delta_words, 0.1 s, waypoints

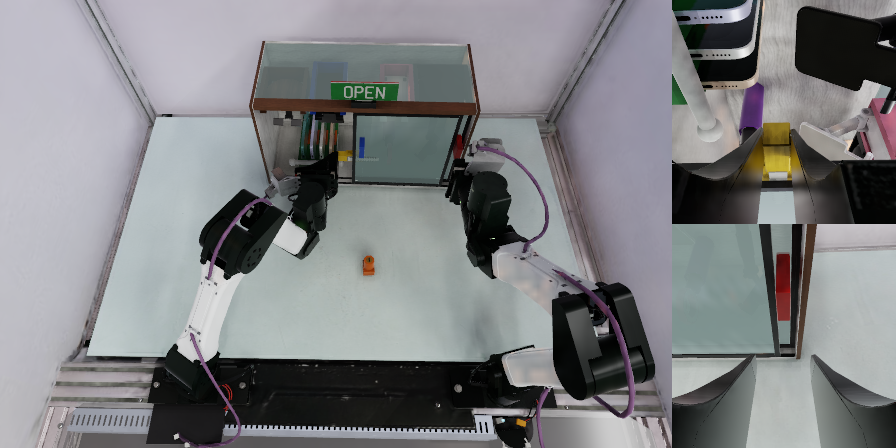R 259 764 578, 5 17 98, 100 0 -5, 37. L -24 851 692, 4 -1 100, -1 -100 -1, 18. Camera 955, -2 86 51, 100 2 0

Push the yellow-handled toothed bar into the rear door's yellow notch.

R up 1 tipleft 1 close 1 L right 30 up 4 near 13 cw 5 close 11
